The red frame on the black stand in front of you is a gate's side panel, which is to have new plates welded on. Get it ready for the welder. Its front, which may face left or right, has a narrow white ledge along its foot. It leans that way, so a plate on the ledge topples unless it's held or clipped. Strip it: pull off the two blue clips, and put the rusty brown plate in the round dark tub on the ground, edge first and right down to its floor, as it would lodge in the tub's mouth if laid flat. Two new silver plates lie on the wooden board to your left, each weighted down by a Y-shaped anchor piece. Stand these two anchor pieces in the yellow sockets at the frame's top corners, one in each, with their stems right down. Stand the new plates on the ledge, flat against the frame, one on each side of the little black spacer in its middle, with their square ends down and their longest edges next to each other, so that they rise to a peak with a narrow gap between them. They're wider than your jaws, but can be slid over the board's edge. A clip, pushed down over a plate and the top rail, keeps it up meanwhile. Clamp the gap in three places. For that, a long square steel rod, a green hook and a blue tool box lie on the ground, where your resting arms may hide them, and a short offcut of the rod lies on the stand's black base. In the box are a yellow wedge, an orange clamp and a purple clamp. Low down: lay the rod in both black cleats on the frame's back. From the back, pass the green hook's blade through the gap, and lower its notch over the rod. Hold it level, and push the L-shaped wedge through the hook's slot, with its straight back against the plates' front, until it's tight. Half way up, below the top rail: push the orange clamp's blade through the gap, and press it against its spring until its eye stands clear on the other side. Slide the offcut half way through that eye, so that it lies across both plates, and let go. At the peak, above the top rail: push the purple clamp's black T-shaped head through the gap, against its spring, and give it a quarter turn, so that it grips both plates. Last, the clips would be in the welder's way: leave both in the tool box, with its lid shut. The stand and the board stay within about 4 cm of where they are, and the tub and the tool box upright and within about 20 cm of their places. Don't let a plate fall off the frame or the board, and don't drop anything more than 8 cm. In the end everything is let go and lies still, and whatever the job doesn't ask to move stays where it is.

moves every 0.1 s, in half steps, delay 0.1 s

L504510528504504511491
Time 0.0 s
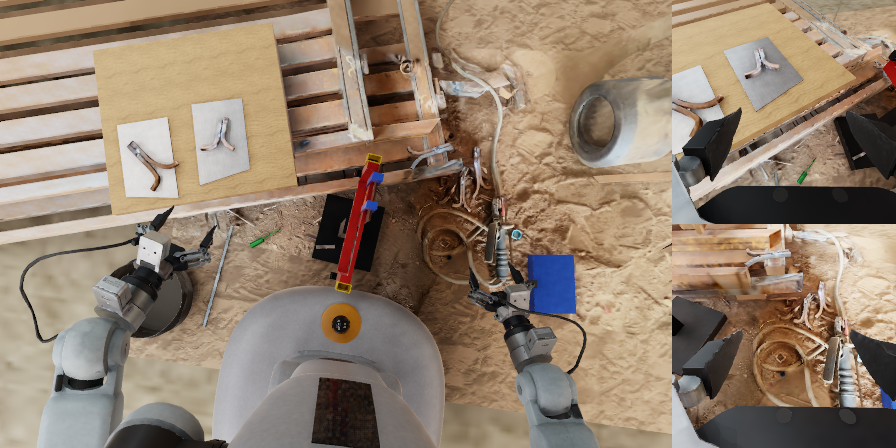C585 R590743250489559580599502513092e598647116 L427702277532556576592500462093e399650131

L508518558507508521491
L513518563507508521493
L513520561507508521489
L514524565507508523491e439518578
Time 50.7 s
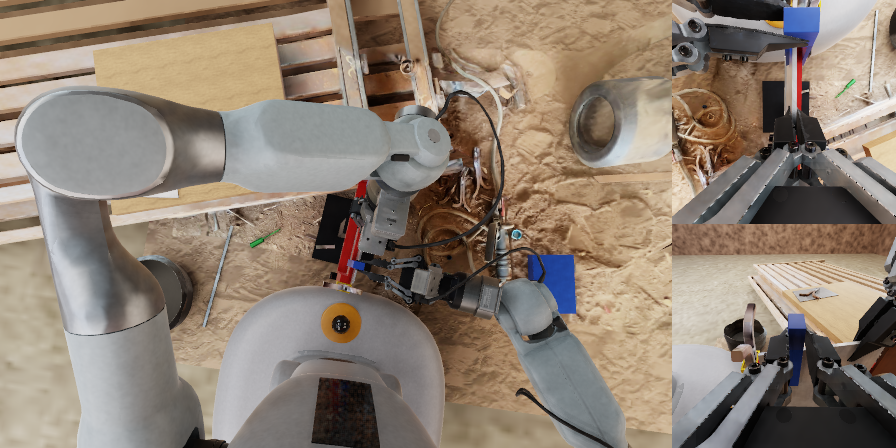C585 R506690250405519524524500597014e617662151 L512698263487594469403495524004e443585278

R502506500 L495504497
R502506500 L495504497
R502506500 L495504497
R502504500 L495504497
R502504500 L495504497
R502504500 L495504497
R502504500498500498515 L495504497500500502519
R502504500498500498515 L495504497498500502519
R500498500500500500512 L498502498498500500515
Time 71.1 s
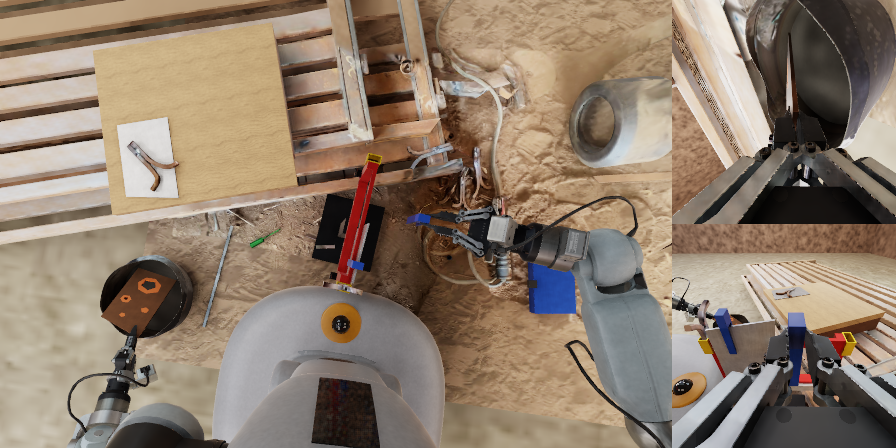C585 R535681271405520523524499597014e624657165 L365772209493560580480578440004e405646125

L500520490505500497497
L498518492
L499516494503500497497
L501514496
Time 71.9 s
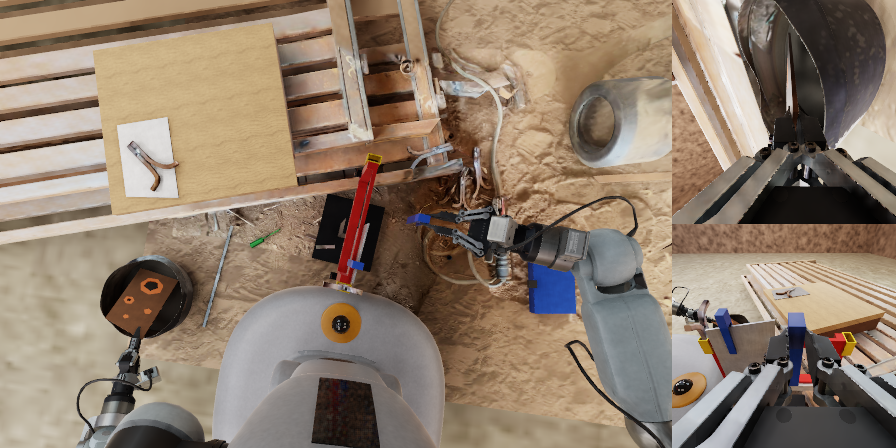C585 R535681271405520523524499597014e624657165 L365777207494555583482581445004e405653129

hold
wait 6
L500500500500500500527
L500500500500500500527
L500500500500500500521
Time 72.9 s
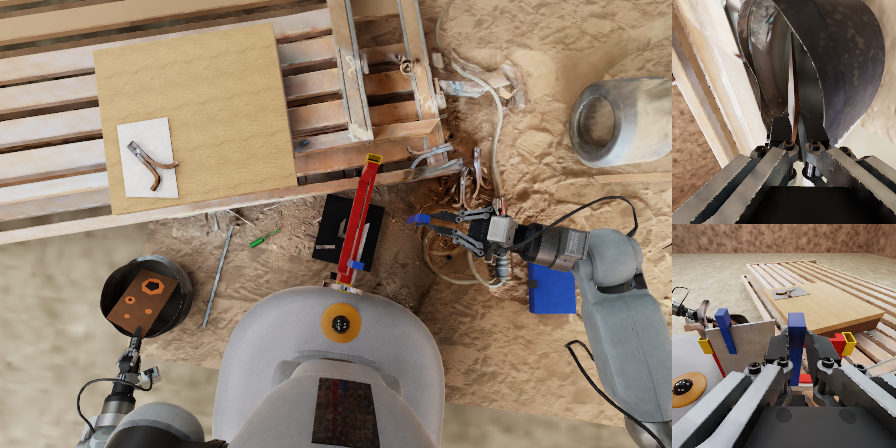C585 R535681271405520523524499597014e624657165 L365777207495555583482581445023e405654129

L500500500500500500507
L500502498
L500502498
L500500500
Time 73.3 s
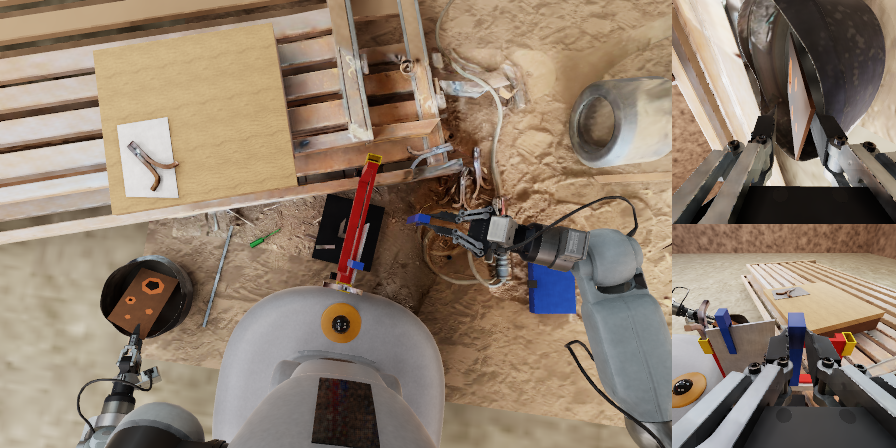C585 R535681271405520523524499597014e624657165 L365777207495555583482581445029e405653128

hold
L501478477
L503454454
L503442458502496498500
L510442478503494493500
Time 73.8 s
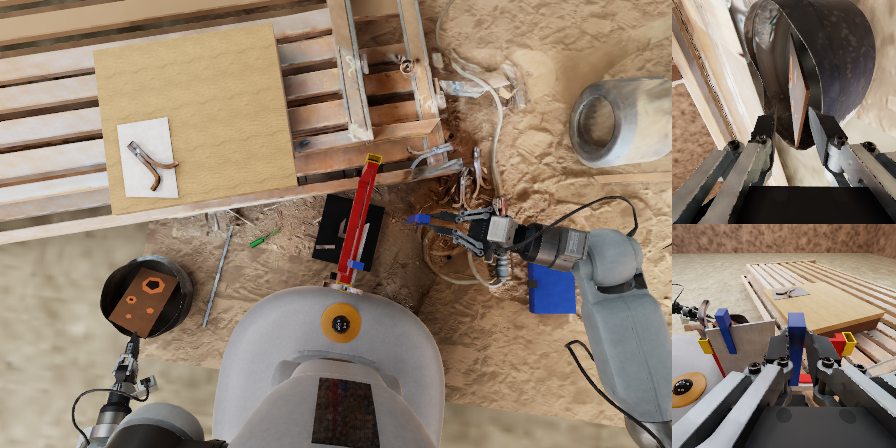C585 R535681271405520523524499597014e624657165 L365770200494555583483582445029e406647125

L518440525507486484500
L522440555510476478500
L529436578515476474500e509466484
L529434578515476472500e500466490
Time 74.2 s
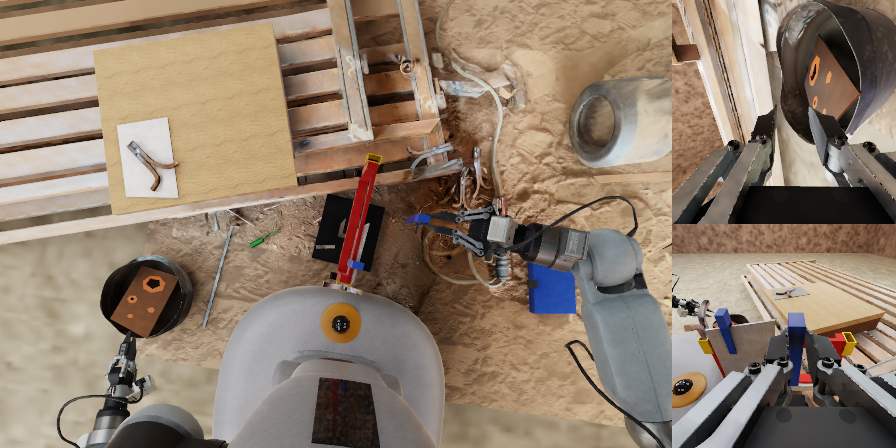C585 R535681271405520523524499597014e624657165 L368757209489551586504586449029e410639120

L532440575513478473500
L534438574513476473500
L528436574513476473505
L526434576513476475505e493474497
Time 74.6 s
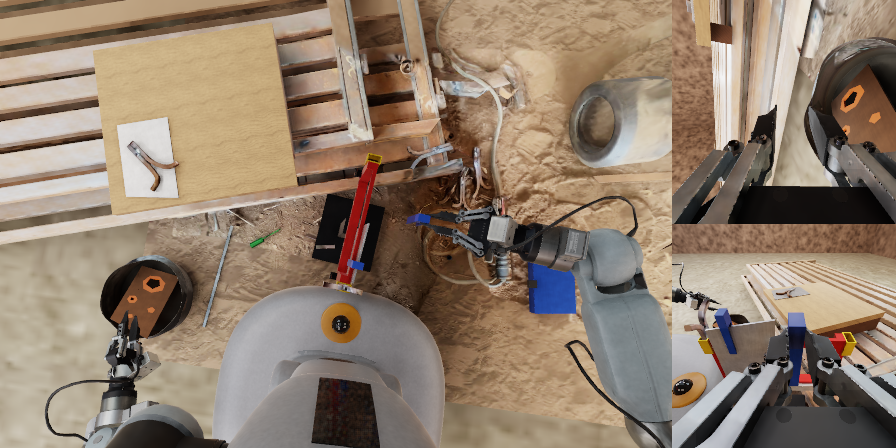C585 R535681271405520523524499597014e624657165 L374746224483547587530586460030e412634118

L526434576513476475500e482474502
L536440574513478473500
L532444575513476473500
L528444576515476472500e495504503
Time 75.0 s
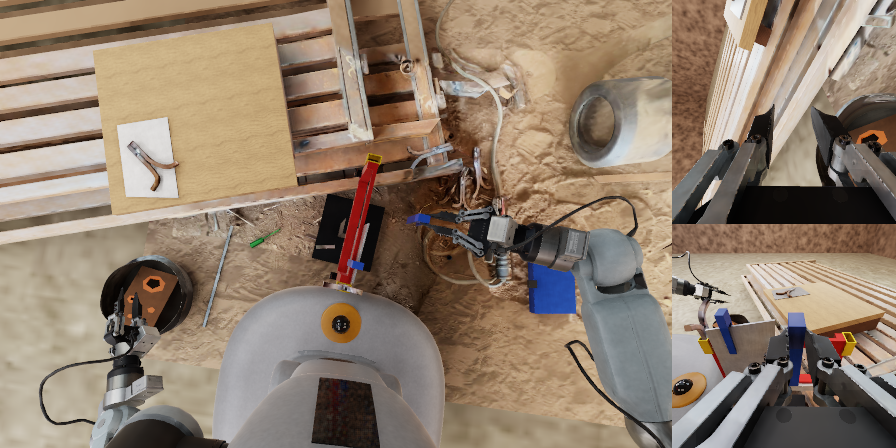C585 R535681271405520523524499597014e624657165 L378734238475543587553581475033e411632117

L524448575515478476500e482508510
L527458568511480477500
L520472547508484482500
L517472550508484482500
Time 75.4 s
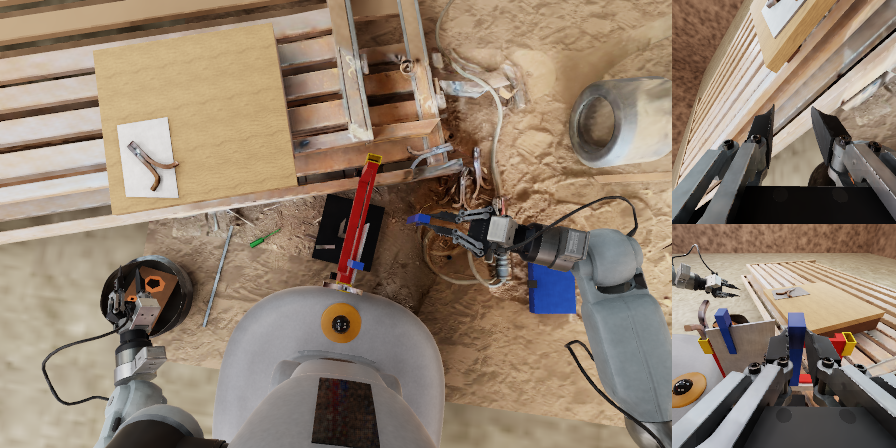C585 R535681271405520523524499597014e624657165 L382725251469540586568573491033e410636119

L514474556510478478500e487534517
L514474548511486485500e476522520
L519480549509486484505
L514484556510478478505
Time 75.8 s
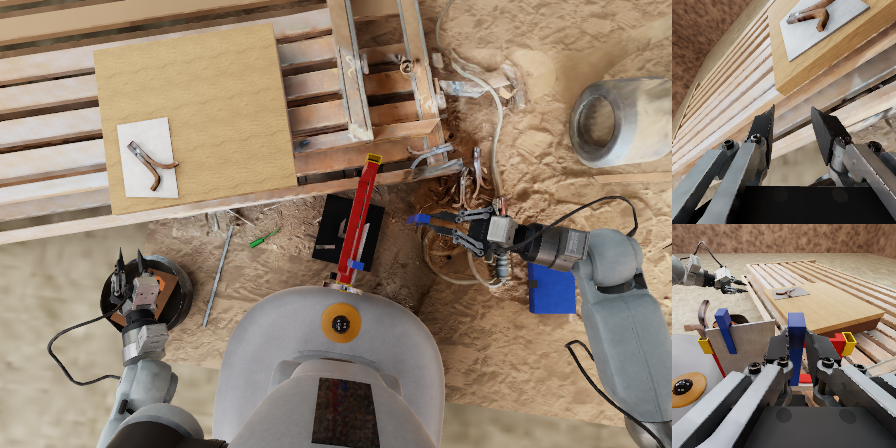C585 R535681271405520523524499597014e624657165 L383722260462541583577564504035e409643122

L516478548509486484500e496542519
L510486545509484484500e491544526
L511490559510478478500
L514488546509486484500
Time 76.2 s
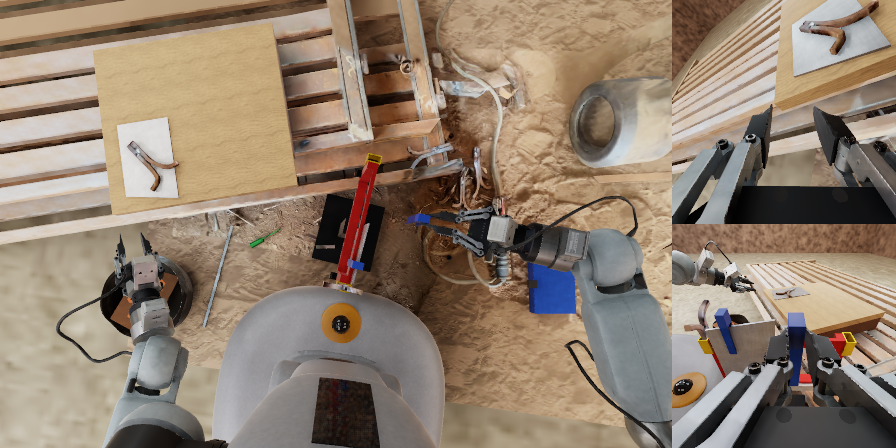C585 R535681271405520523524499597014e624657165 L385719271456541580584551520038e411654127

L510490545509486486500
L506500556510476478500e511576551
L512496573515472474500e511590571
L511502571513474475500
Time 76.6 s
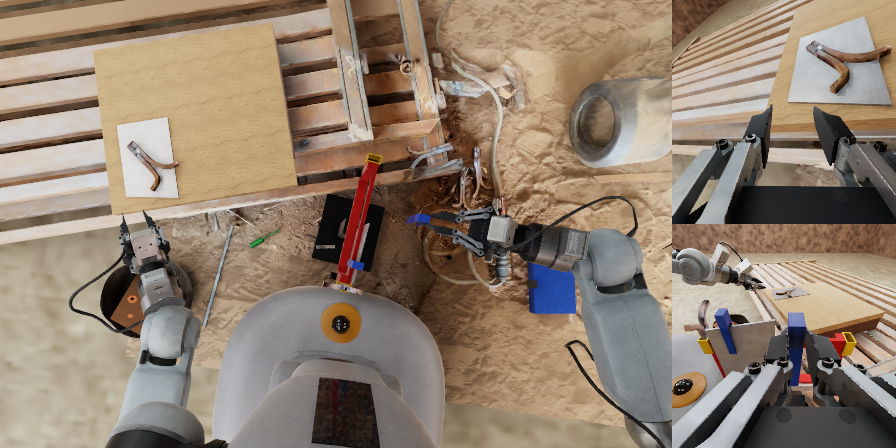C585 R535681271405520523524499597014e624657165 L387718283450541576585537537038e415670137

L511508569511474473500
L507506570513474475500e529578588
L505504544509486486500e487534556
L506506538506488489500
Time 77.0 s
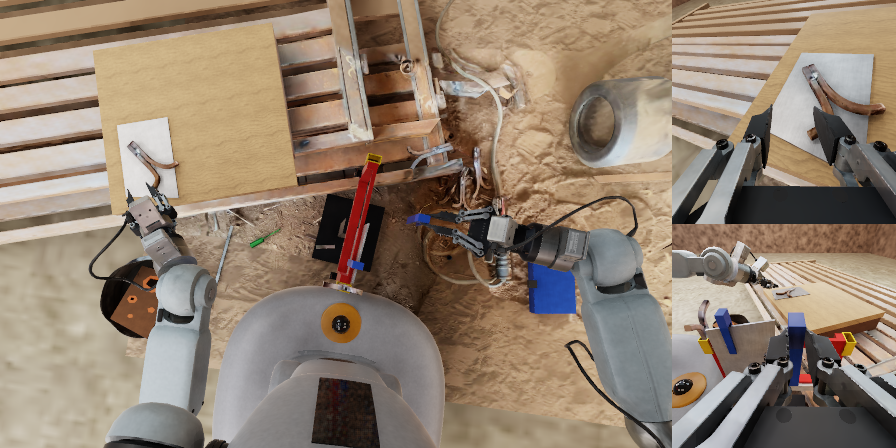C585 R535681271405520523524499597014e624657165 L388718295445544571583520552038e421685152

L504508540504484483500
L510504545506484482500e504534565
L501504522504490491500e470508539
L504504520503494495500
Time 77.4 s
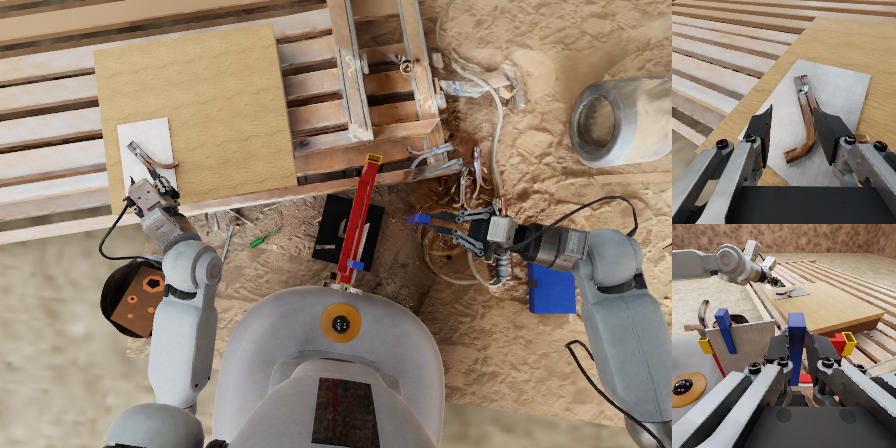C585 R535681271405520523524499597014e624657165 L389719302442547567578509561038e421691162

L502506520503492493500
L505506523504492491500e481508537
L503506516502492491500e466500532
L503504516
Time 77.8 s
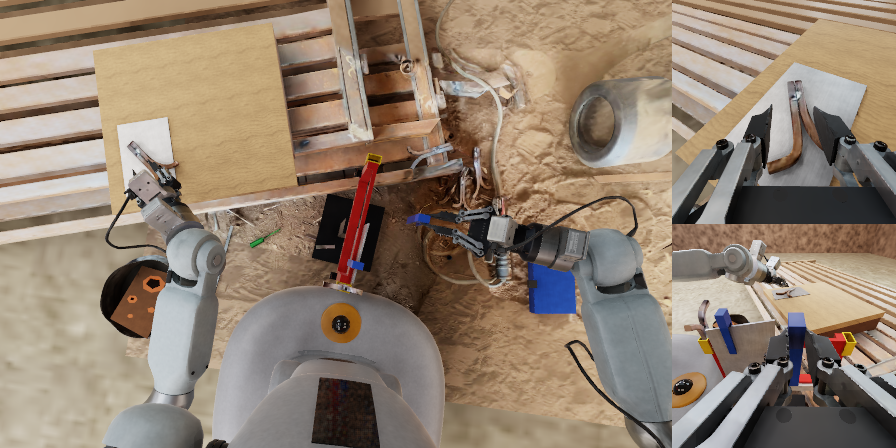C585 R535681271405520523524499597014e624657165 L389719306441548564575504566038e419692168

L505504515501496496500
L503504512501494496500
L503504512503496493500e480500523
L502506510501496494500e471494518
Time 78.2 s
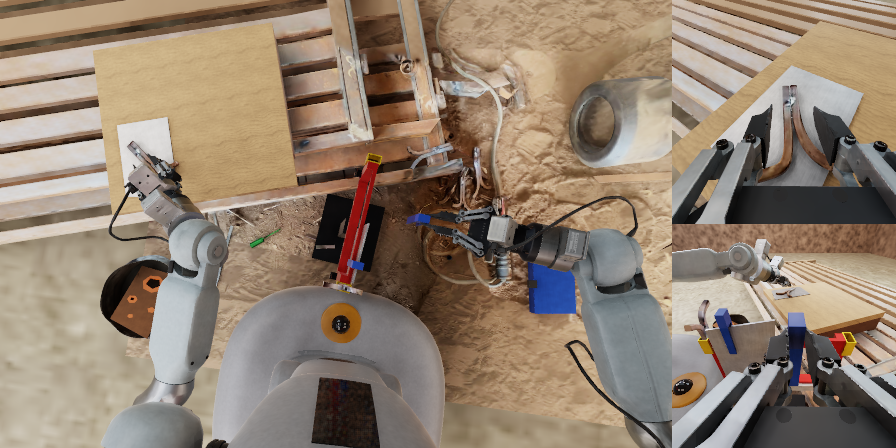C585 R535681271405520523524499597014e624657165 L390720309441549563573500568038e417693172

L499502506
L505502503
hold
hold
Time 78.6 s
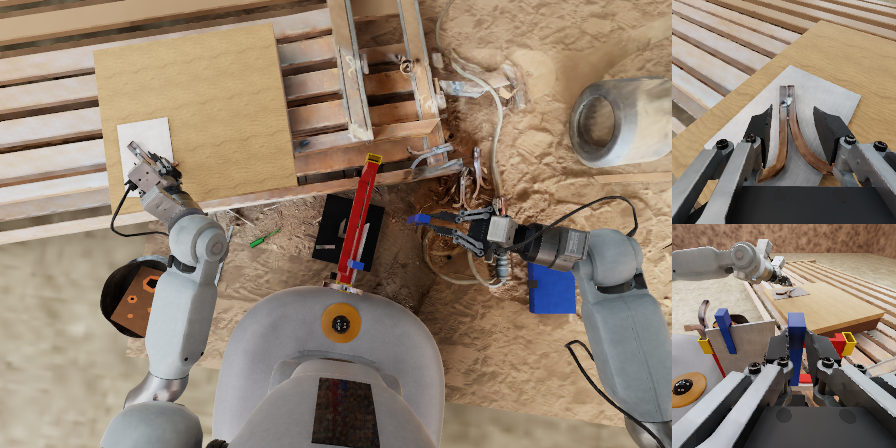C585 R535681271405520523524499597014e624657165 L389719309440550563572500569038e414693174

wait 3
L496526499
L489548498
L482544504
L479528515
L481512518
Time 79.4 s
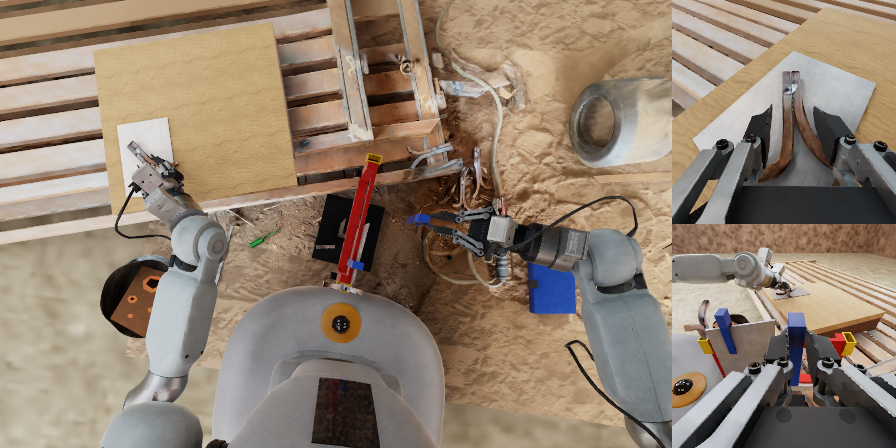C585 R535681271405520523524499597014e624657165 L387727311440550563572500569038e413692174

L486508511e486496509
L493504506e487496505
hold
L500502500500500500462
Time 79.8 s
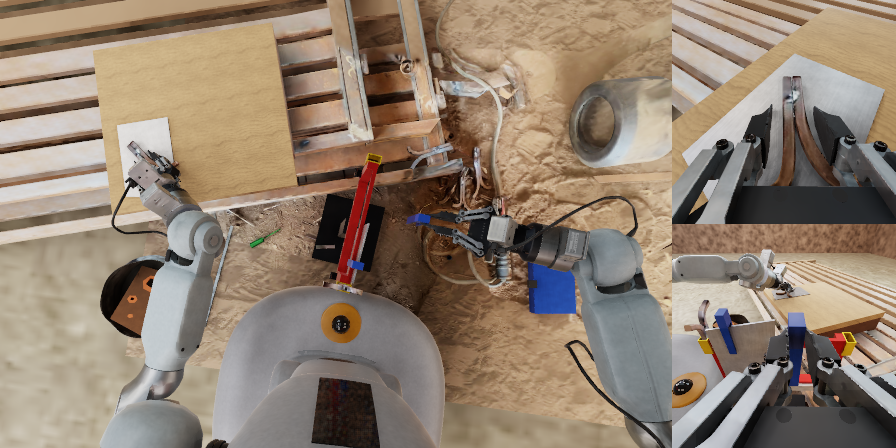C585 R535681271405520523524499597014e624657165 L385728312440550563572500569038e412692176

L500502500500502500462
L500502498500500500473
L500502498500500500476
L500502498500500500476
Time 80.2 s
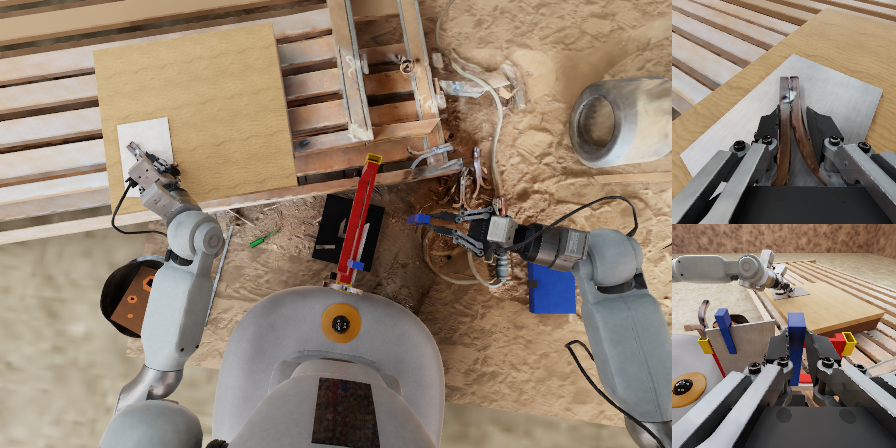C585 R535681271405520523524499597014e624657165 L385728313440550563572499569025e411692176

L500502498500500500476
L500480498
L500456498
L499436504
L500428508
L500450508
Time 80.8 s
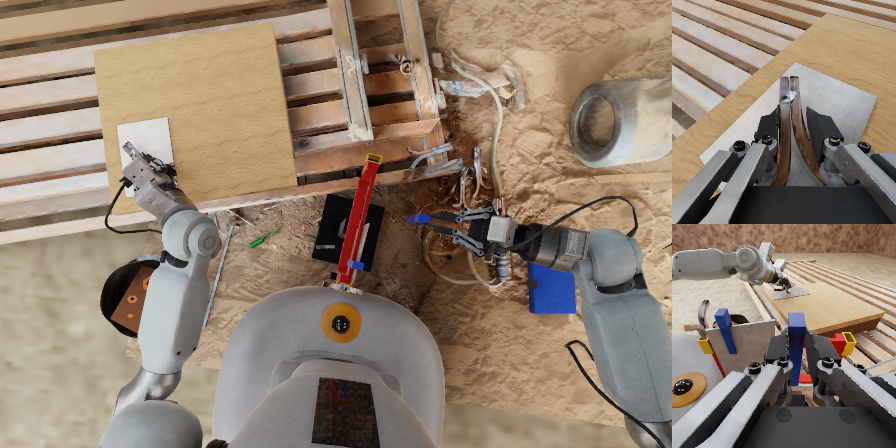C585 R535681271405520523524499597014e624657165 L385720311440551562572501569025e411692176

L500474508
L499488506
L499488504
L499490504
L499490504
L499490504
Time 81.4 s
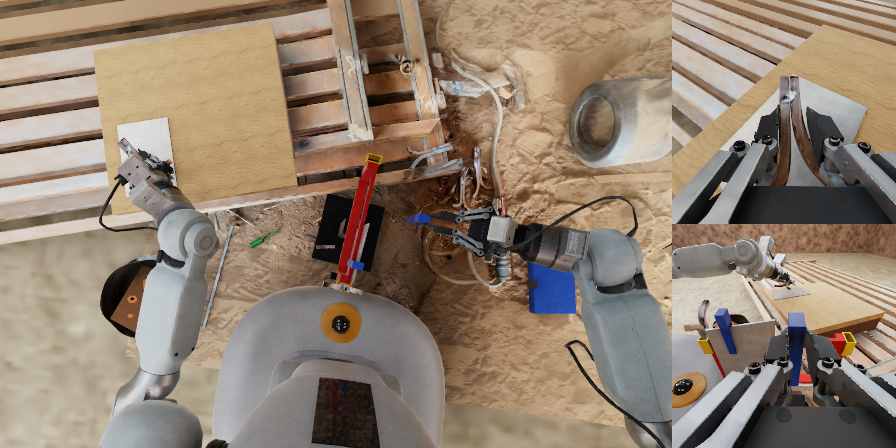C585 R535681271405520523524499597014e624657165 L385718312440550563572500569025e411692177

L499492504
L498496502
hold
hold
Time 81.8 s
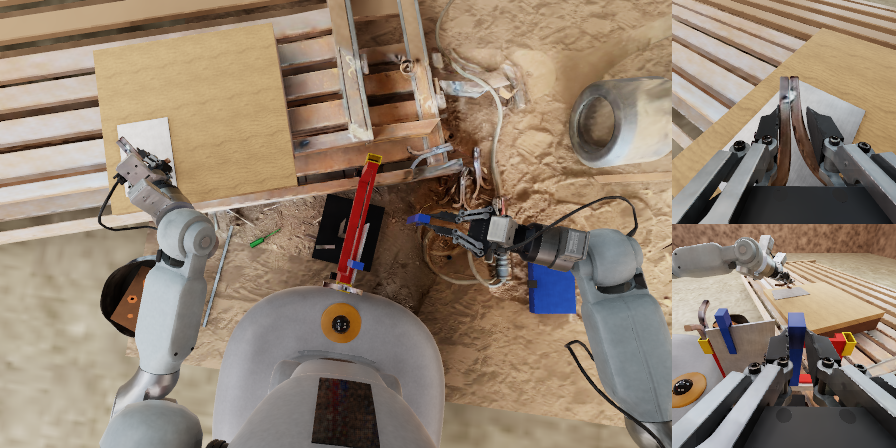C585 R535681271405520523524499597014e624657165 L385717312440550563572499569025e409690176

L514490499498514511490
L528482496496528519490
L537486490494532520490
L535484492496532519490
L535482492496532521490e429442476
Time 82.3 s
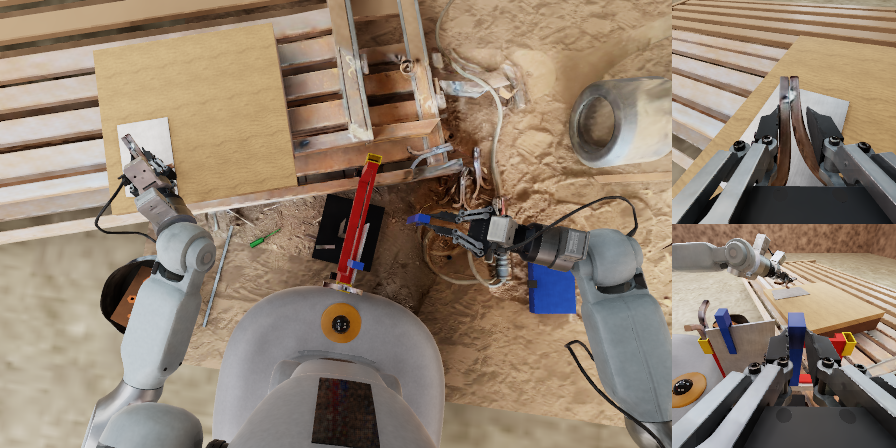C585 R535681271405520523524499597014e624657165 L391713312448543574585512552025e399683171

L535482491494532522490e428438481
L537484492494534522490
L535484491496532519490
L535486491494532520490
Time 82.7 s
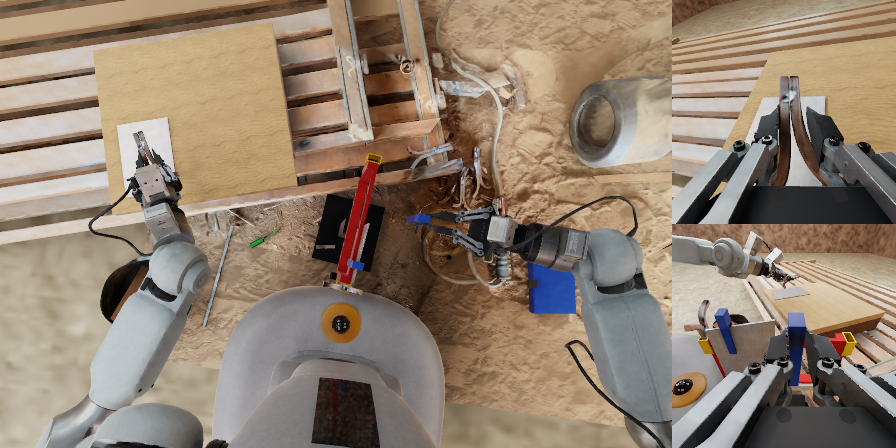C585 R535681271405520523524499597014e624657165 L398708311461538584591527530025e386671168

L533484493494532522490
L531482493496532521490
L531486491496530521490
L531486493494530522490
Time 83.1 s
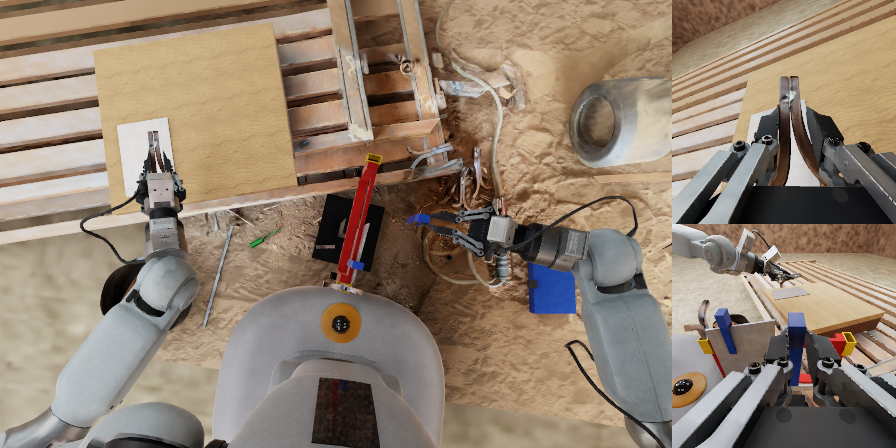C585 R535681271405520523524499597014e624657165 L405705310476536590590543508025e375657168

L532488495494530522490
L530488498496530521490
L532492495494530522490
L530492498495530524490
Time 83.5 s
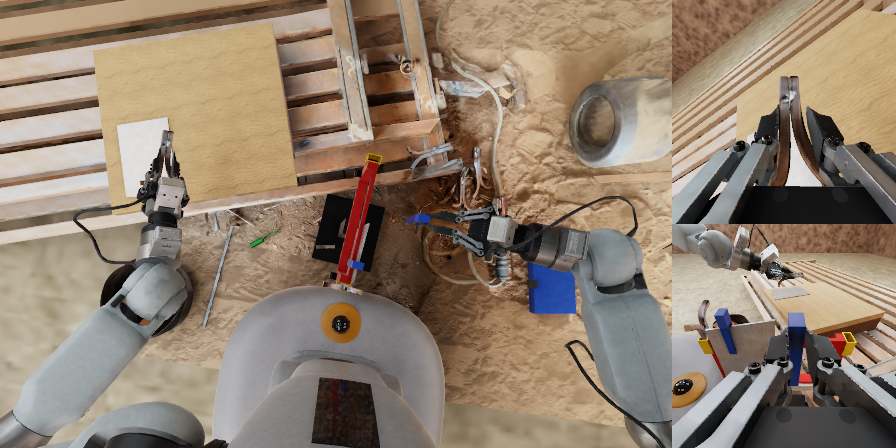C585 R535681271405520523524499597014e624657165 L412702309491536593581556486025e367643172

L530492498495530524490
L530494498494530522490
L531494500494530522490
L529496500495530524490
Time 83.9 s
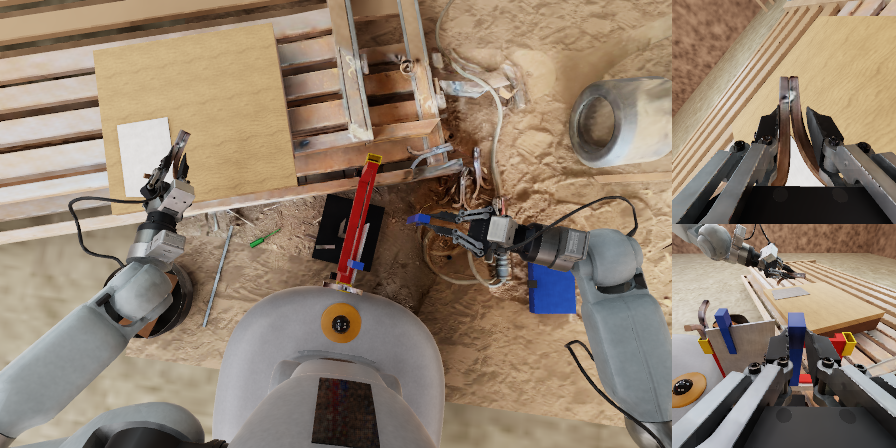C585 R535681271405520523524499597014e624657165 L419701309506540592565568466025e362631178

L529496502497528523490
L529498502497528523490
L529498502495528524490
L525498503495526524490
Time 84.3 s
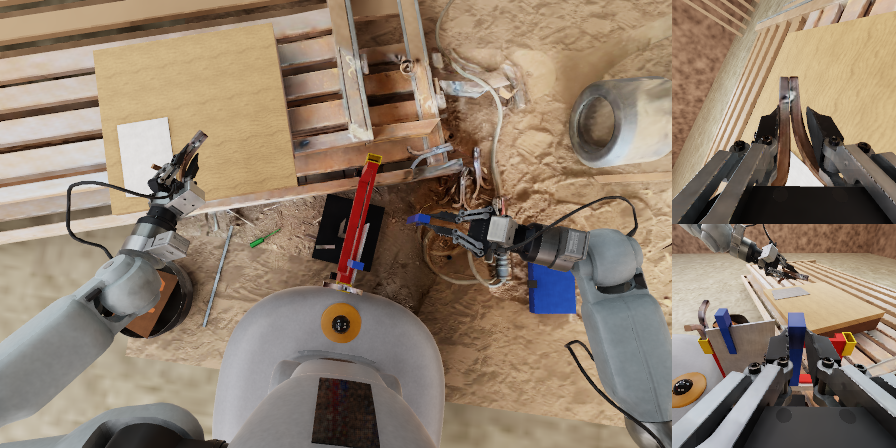C585 R535681271405520523524499597014e624657165 L427700309519545587543576452025e360624183

L521498504496522519490
L517500503497516515490
L511498502498512511490
L510498500500510508490
